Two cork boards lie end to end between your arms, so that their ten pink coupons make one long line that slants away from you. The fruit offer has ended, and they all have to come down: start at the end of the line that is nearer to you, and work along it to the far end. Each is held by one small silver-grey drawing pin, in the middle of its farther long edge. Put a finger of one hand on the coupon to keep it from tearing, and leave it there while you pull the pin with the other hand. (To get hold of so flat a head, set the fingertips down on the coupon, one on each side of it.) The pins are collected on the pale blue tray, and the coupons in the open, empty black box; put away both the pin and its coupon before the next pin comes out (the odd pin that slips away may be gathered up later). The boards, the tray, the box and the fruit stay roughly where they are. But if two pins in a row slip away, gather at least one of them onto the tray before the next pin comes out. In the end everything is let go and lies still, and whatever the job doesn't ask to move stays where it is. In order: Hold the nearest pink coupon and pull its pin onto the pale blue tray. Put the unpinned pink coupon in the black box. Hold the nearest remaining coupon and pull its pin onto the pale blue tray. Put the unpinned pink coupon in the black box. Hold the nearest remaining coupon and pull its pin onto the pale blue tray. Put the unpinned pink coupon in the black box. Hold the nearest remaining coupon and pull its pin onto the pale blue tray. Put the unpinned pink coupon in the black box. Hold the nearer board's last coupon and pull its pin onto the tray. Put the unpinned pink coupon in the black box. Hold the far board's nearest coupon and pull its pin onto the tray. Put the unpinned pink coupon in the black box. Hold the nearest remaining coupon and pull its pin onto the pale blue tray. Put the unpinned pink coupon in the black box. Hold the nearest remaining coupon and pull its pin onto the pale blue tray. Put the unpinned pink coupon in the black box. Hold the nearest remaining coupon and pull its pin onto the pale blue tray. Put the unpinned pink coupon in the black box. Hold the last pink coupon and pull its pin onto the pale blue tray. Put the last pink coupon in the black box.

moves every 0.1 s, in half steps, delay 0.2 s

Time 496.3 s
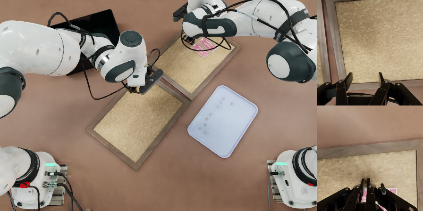C570 R538758427501600500573500568010e596638337 L475746361500600499432499426065e406603305

hold
hold
hold
hold
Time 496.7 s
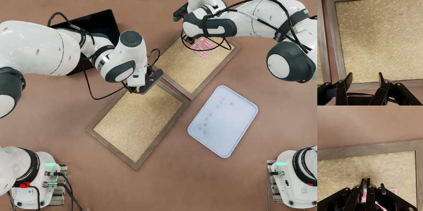C570 R538759427500600500573500568010e596638337 L475746361500600499432499426065e406603305

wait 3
R502498498
R504498494
R506498492
R510498490
R512498486
R516498482
R520498476
R524498472
R526498470
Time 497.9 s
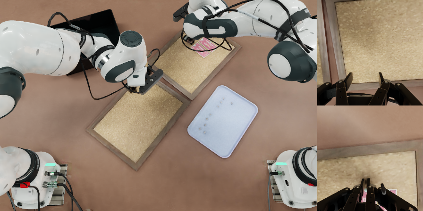C570 R538759427499600501573500568010e597637337 L475746361500600499432499426065e406603305

R528498468
R528498468
R528498468
R528498468
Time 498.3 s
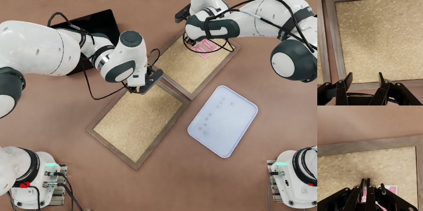C570 R540759425499600501574500568010e598635336 L475746361500600499432499426065e406603305

R528498468
R528498468
R526498470
R524498472
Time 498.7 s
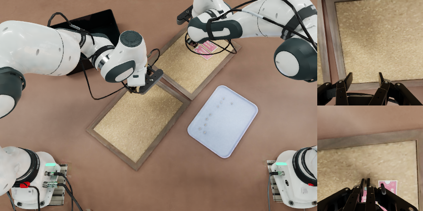C570 R542759422499600501574500568010e599632335 L475746361500600499432499426065e406603305

R520498476
R516498482
R514494486
R512490488
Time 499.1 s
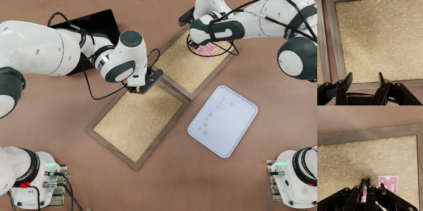C570 R544759420500600501574500568010e599630334 L475746361500600499432499426065e406603305

R510478488
R510464490
R518456480498498498540
R528450472498498498540
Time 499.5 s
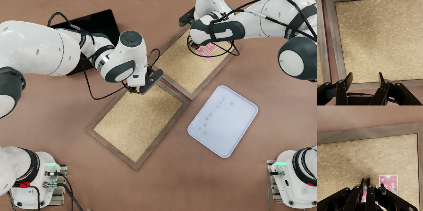C570 R544759420500600501574500568010e600629334 L475746361500600499432499426065e406603305

R544450452496498498540
R558452438496498498540
R566460428498498500529
R570468426500498500516
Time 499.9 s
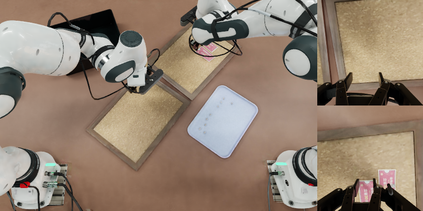C570 R547755417500600500574500568043e601625332 L475746361500600499432499426065e406603305

R566476430
R560480436
R546480452
R534480466
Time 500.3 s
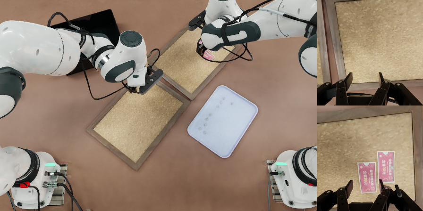C570 R556753407500600500574500567065e606616327 L475746361500600499432499426065e406603305

R520480480
R512480490
R508482494
R508482498
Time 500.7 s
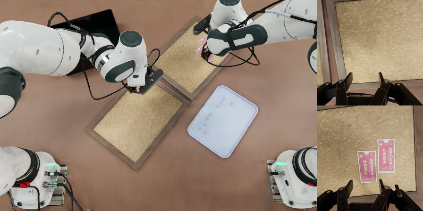C570 R559752403501600500574500568065e608613324 L475746361500600499432499426065e406603305

R508482498
R506484498
R506488498
R504494498
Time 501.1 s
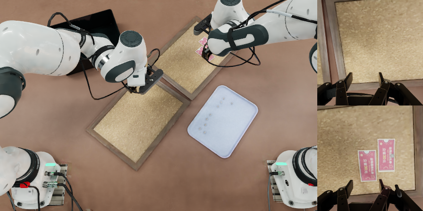C570 R560751403500600500573500568065e608612324 L475746361500600499432499426065e406603305

R502498498
hold
hold
hold
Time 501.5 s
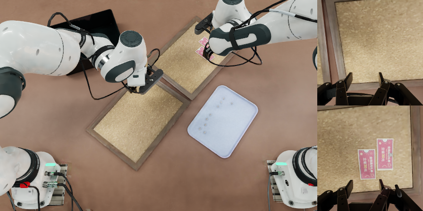C570 R560750403500600501573499569065e609611323 L475746361500600499432499426065e406603305

hold
hold
hold
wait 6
R498518504500498500500
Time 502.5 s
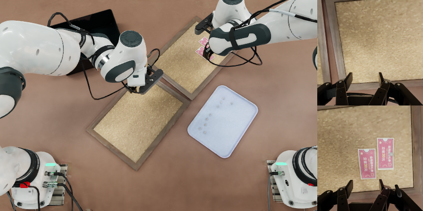C570 R560750402500600500573500568065e609611323 L475746361500600499432499426065e406603305

R498534506500496500500
R498546508500494500500
R498558510500494500500
R496554514
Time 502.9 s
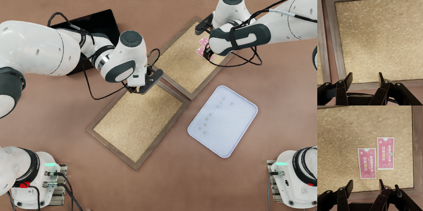C570 R561751402500600499572500569065e609611323 L475746361500600499432499426065e406603305

R494548518
R492536518
R492526518
R492520516
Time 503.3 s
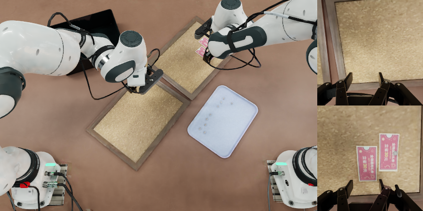C570 R561758402501600498571501570065e607614326 L475746361500600499432499426065e406603305

R492516516
R492516514
R494516514
R494516514
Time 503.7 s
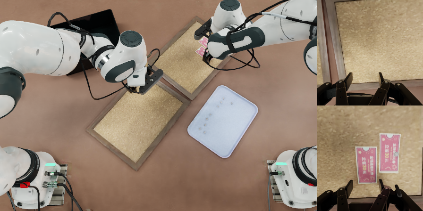C570 R561759402501600498571501570065e607615327 L475746361500600499432499426065e406603305

R494516514
R494514514
R492514514
R494512512
R496510510
R498504506502498500460
R500500502502498500460
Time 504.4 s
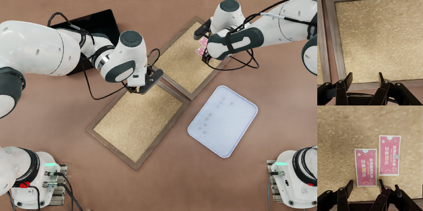C570 R560760403500600499571501570065e607616327 L475746361500600499432499426065e406603305

R502500500500498498460
R504502488498498498460
R504500482498498498460
R504500482498498498460
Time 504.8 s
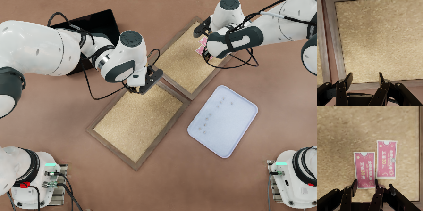C570 R560759406499600501571500570045e607617328 L475746361500600499432499426065e406603305

R504498484498498498460
R504498484
R504498484
R504498484
R504498484
R504498484
R504498484
R504498484
R504498484
R504490488
R502480492
R504468494
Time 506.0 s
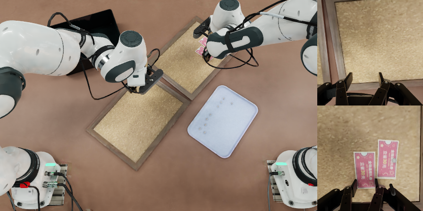C570 R560759405500600501570500571045e606617328 L475746361500600499432499426065e406603305

R504456496
R486450490
R466446484
R430448468
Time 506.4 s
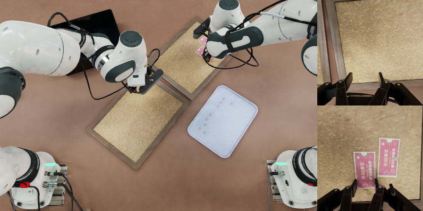C570 R560758404501600499570500571045e606616327 L475746361500600499432499426065e406603305

R402450454
R382460444502502500490
R374468444
R376474450502500500490
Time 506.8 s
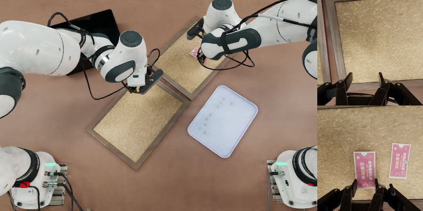C570 R550754399500600499569501573045e604614324 L475746361500600499432499426065e406603305

R380480458
R398498472
R414516486502504500490
R440528502
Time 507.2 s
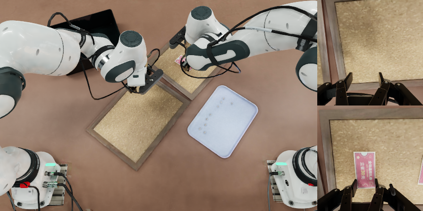C570 R532751387500600499566500575045e598614320 L475746361500600499432499426065e406603305

R458532512
R474528522
R480520526502506502490
R482510528504506502490
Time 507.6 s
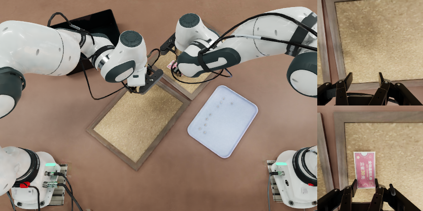C570 R524755382501600499566500575045e594617319 L475746361500600499432499426065e406603305

R482504528504506504490
R484500526504506504518
R484498526504506504518
R484498526504506504518
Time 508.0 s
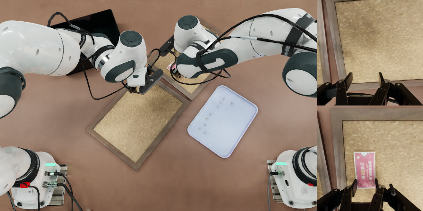C570 R524758383502600498566500576045e592619321 L475746361500600499432499426065e406603305

R484498526504506504513
R484490526504506504500
R488482522504506502500
R492470516
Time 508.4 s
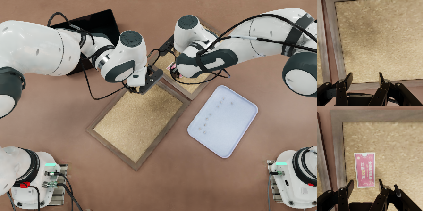C570 R523757383501600499566500575063e592619321 L475746361500600499432499426065e406603305

R496458510
R504460510500502500466
R514460510498502500466
R532458520498508498467
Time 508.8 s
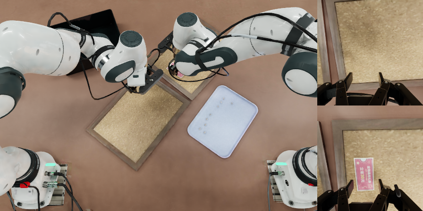C570 R521755386500600501567500574062e593619321 L475746361500600499432499426065e406603305

R546454532498514498483
R564454548498530500500 L516500512
R576454562498544500500 L532500524
R586458568496560500500 L562502546
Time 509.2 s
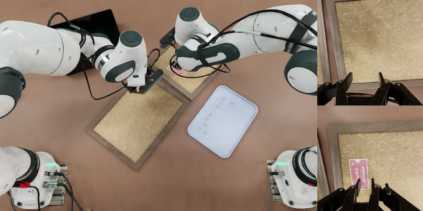C570 R524752391500600501570499572029e594618322 L475746361500600499432499426065e406603305

R586464568496572502500 L586508566
R580468566496586502500 L604520578
R576470566496594502500 L614530586
R572472564496598504500 L618536588
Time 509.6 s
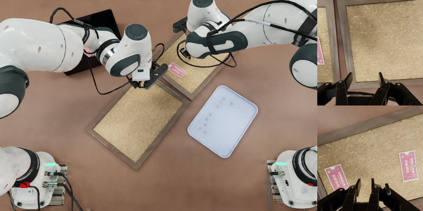C570 R539749405501600502590498543029e598617324 L483742368500600500432500426065e409606307

R570474566496602504500 L620536588
R564478564496602504500 L618538588
R560484562496602506500 L618538586
R548496556496596506500 L608542578
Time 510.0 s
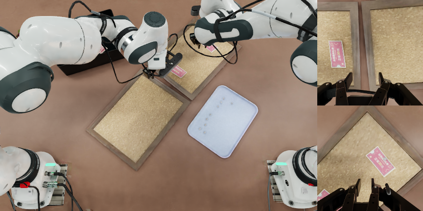C570 R552746415502600502600498493029e600618325 L498743380500600499432499426065e417617314

R538506550496590506500 L598544570
R526514540496580504500 L576544554
R518518532496570504500 L560542540
R506516522496554504500 L540536526
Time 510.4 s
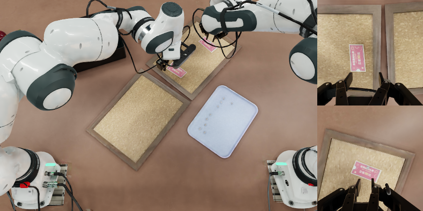C570 R561745423502600502586500449029e601619327 L510745389500600499433499426065e424629319

R500512514496540504500 L526528516
R492506506496526504500 L518524508
R490500502496516504500 L514520504
R490496500498508504500 L512520502
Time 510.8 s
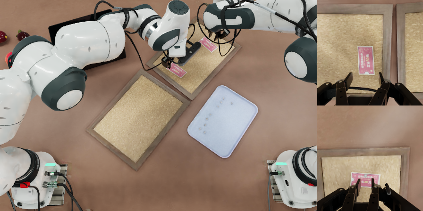C570 R563748426501600501573500432029e601622329 L514747392500600499433499426065e427636321

R490494500498506502500 L510522502
R492494500498506502500 L510522502
R492494500498506502500 L506518502
R494496500 L504510504
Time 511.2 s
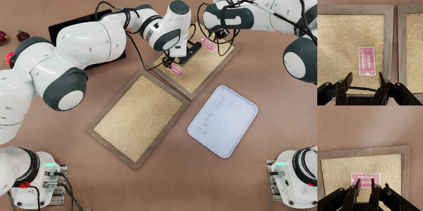C570 R563748426501600501571500429029e600622329 L515749392500600499432499426065e427638322

R496498500 L502500504
L500494504
L498494502
L496496500
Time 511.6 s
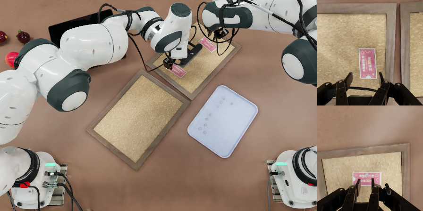C570 R562748426500600500570500428029e599622329 L516750392500600499432499426065e428640322

L496498498
L496498496
L496498496
L496498496
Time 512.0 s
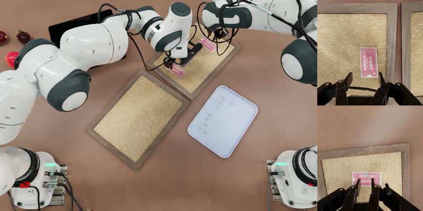C570 R562748426500600500569500428029e599623329 L516750393500600499432499426065e429640322

L496498496
L496498496
L496506494500498500500
L498512490
L500520484500494500500
L504526480500492500500
L506536482502492498500
L508544486502492498500
L506544492502494496500
L506542498502494496500
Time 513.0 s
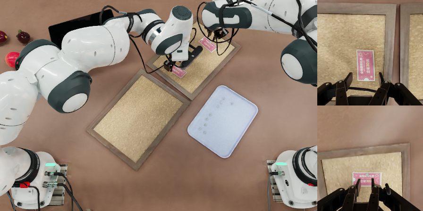C570 R562748426500600500569500428029e599623329 L515753390498600499434498425065e429640321

L506532502
L506524502
L506518502
L508514502
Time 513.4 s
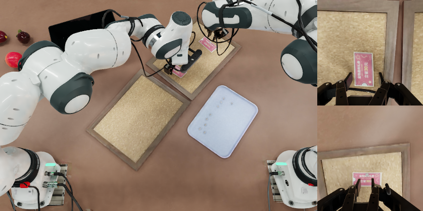C570 R562748426500600500569500428029e599623329 L515757389498600499435498424065e430642321

L508514502
L508514502
L508514502
L508514502
L508514502
L506512500
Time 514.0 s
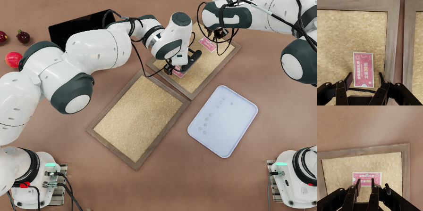C570 R562748426500600500569500428029e599623329 L515758389499600499435499424065e430642321

L504508500
L502504498
hold
hold
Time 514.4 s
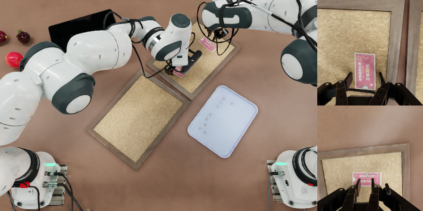C570 R562748426500600500569500428029e599623329 L516759390500600500436500423065e430643321

L500500498498500500460
L500498498498500500460
L498500498498502500460
L494500494498502502460
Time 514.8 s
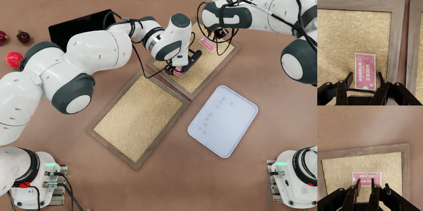C570 R562748426500600500569500428029e599623329 L517759390500600500436500423055e430643321

L494500496498502502460
L494500496498502502460
L494500496
L494500496
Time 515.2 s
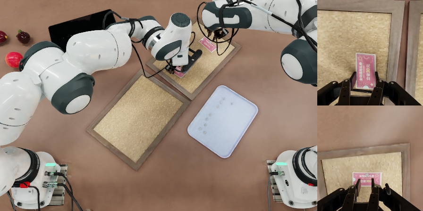C570 R562748426500600500569500428029e599623329 L517759390500600500436500423047e430642321

L494500496
L494500496
L494500496
L494500496
L494500496
L494500496
L494500496
L496500498
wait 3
